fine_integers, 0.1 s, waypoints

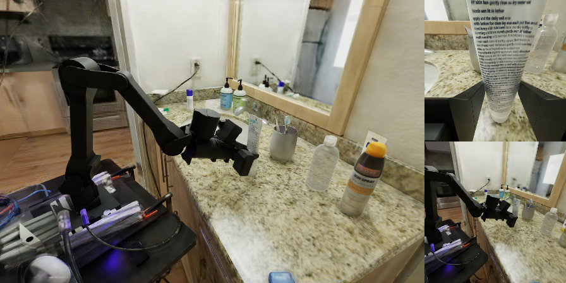R 393 -299 78, 87 -41 -27, -43 -90 1, 43. Camera -91 -579 392, 66 60 -46, 68 -73 2
39269,-29875,7806,22538,-4981,17068,4285

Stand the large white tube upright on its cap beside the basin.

39232,-29876,7817,22613,-4980,17004,4114
